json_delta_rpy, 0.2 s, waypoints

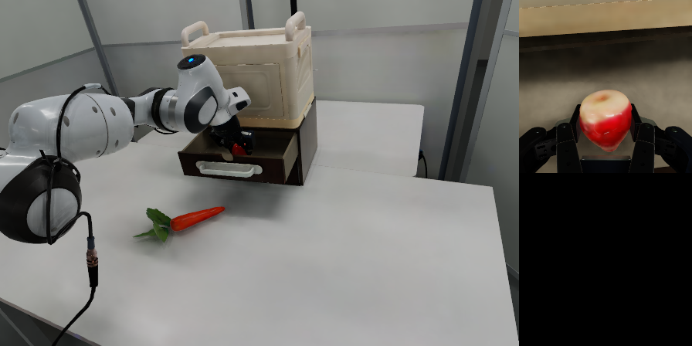R 838 20 158, 38 3 -92, 12 -99 2, 54. Camera 130 -555 667, 68 49 -55, 52 -85 -13

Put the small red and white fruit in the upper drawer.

{"arm": {"position": {"x": 3.4, "y": 1.5, "z": -2.9}, "rotation": {"roll": 0.7, "pitch": -0.2, "yaw": 0.1}, "grip": 0.23}}
